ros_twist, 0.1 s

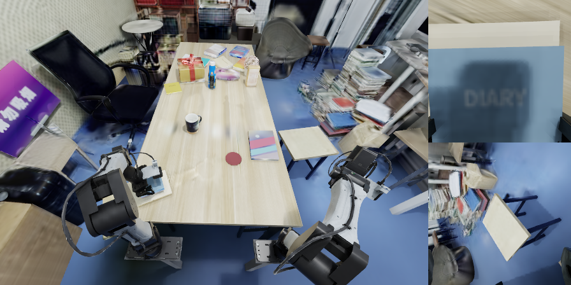R 234 -506 222, 41 -69 -59, -46 41 -79, 98. L 241 314 58, 13 -31 -94, -91 -42 1, 81. Camera -113 34 802, 64 -1 -77, 2 -100 3

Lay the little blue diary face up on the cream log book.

right_twist: {linear: {x: 0.000, y: 0.000, z: 0.000}, angular: {x: 0.00, y: 0.00, z: 0.00}}
right_gripper: {position: 0.098}
left_twist: {linear: {x: 0.000, y: 0.032, z: 0.000}, angular: {x: 0.00, y: 0.00, z: 0.00}}
left_gripper: {position: 0.040}
